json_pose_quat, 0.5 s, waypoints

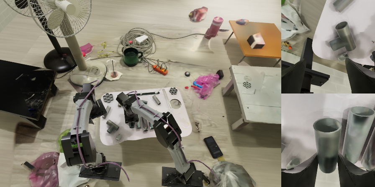R 275 91 41, 11 4 -99, 22 -98 -1, 32. L 245 283 130, 15 4 -99, 56 -83 5, 70. Camera -110 21 985, 55 3 -84, 9 -100 2
{"right": {"position": [0.275, 0.091, 0.041], "rotation": [0.012, -0.992, -0.108, -0.058], "gripper": 0.032}, "left": {"position": [0.245, 0.283, 0.130], "rotation": [0.003, 0.952, 0.295, 0.078], "gripper": 0.070}}

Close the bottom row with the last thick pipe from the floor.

{"right": {"position": [0.277, 0.093, 0.025], "rotation": [0.005, -0.992, -0.118, -0.051], "gripper": 0.000}}
